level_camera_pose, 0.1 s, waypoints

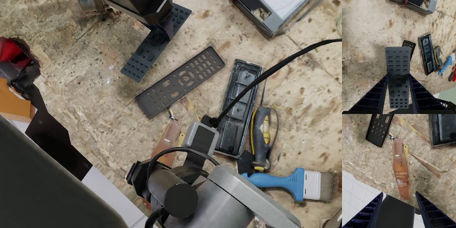R -17 804 40, -19 94 27, 87 29 -40, 65. L -17 763 283, 41 90 -17, 73 -43 -53, 41. Camera 867, 0 98 18, 100 0 0
R496701260481594527587529460065 L496691321541590483573457447041

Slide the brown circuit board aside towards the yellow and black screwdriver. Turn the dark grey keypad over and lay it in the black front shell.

R499695263470588536580544460066 L497687320551583476567444452035
